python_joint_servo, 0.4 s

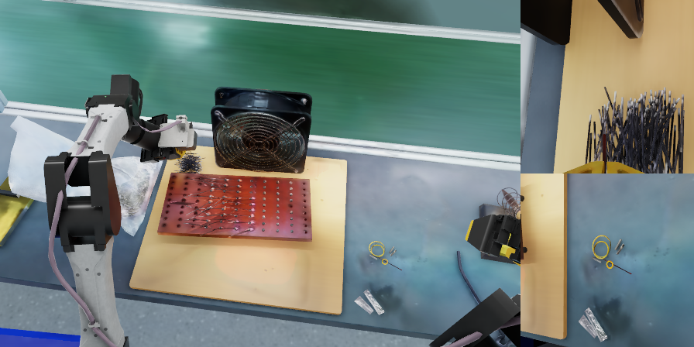R joints -49 99 96 -90 -40 -42, 279 -385 226, 47 46 -76, 0 -86 -52, 94. L joints 10 133 109 -53 36 96, 509 224 69, 30 -54 -79, -95 -9 -30, 0. Camera -116 -44 968, 54 7 -84, 13 -99 0
right.servo_j([-0.857, 1.735, 1.676, -1.564, -0.705, -0.729])
right.gripper.move(0.094)
left.servo_j([0.175, 2.313, 1.906, -0.919, 0.631, 1.675])
left.gripper.move(0.000)

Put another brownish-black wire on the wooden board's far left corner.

left.servo_j([0.162, 2.527, 2.215, -1.039, 0.687, 1.790])
